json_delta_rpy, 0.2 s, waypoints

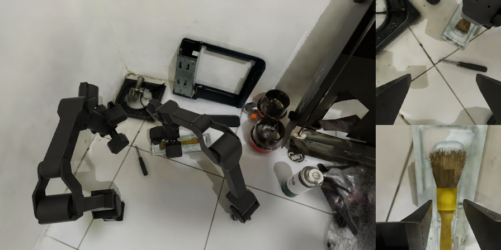R 274 19 23, -1 -2 -100, 99 12 -1, 40. L 250 208 153, 16 -27 -95, -81 -59 3, 85. Camera -103 -45 862, 48 0 -88, -1 -100 -1

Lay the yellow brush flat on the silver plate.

{"right": {"position": {"x": -6.2, "y": -46.0, "z": 96.0}, "rotation": {"roll": -0.1, "pitch": 0.2, "yaw": 0.5}}, "left": {"position": {"x": 0.8, "y": 1.0, "z": -0.4}, "rotation": {"roll": 0.0, "pitch": 0.0, "yaw": 0.1}, "grip": 1.00}}
